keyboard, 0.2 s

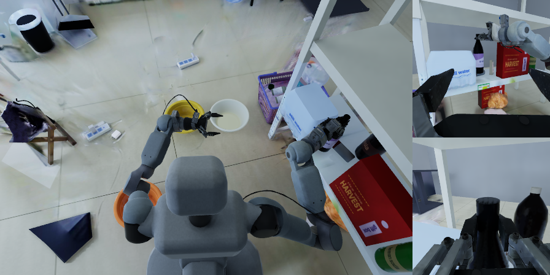R 616 931 632, 83 3 56, 56 -1 -83, 27. L 67 1027 672, 96 -21 -16, -17 0 -99, 101. Camera 1618, -1 86 50, 100 1 0

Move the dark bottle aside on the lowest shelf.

R> x27
